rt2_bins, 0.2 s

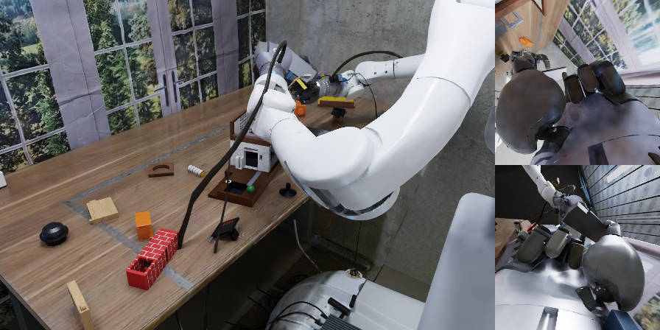R 480 -137 269, -25 66 71, -26 -75 60, 50, tips -74 -131 231, -74 -195 231, -38 -144 129, -10 -143 128, 2 -156 117. L 479 -16 265, 56 -54 -63, 50 -38 78, 66, tips -73 126 224, -73 206 224, -30 148 125, -9 148 127, 6 160 114. Camera -58 863 550, 51 -71 -48, -81 -58 0

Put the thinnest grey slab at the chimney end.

0 146 126 131 145 151 126 156 128 128 128 128 128 128 128 128 128 128 128 128 128 128 128 134 119 137 149 109 117 81 128 128 128 128 128 128 128 128 128 128 128 128 128 128 128
